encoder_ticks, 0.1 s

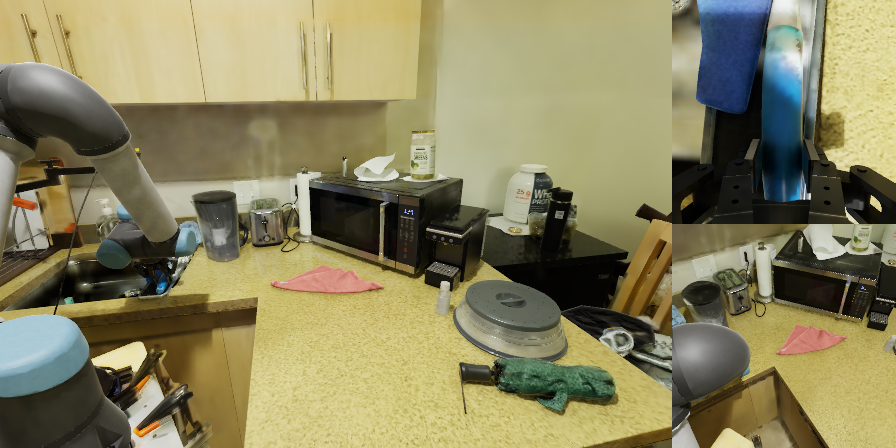R joints -129 -58 118 -170 -86 -11, 564 -257 37, 31 -16 -94, -45 -89 0, 29. Camera -520 -94 542, 71 -62 -33, -66 -75 -2
585,1394,3386,115,1070,1924,29

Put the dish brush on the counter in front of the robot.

575,1291,3427,177,1074,1913,0
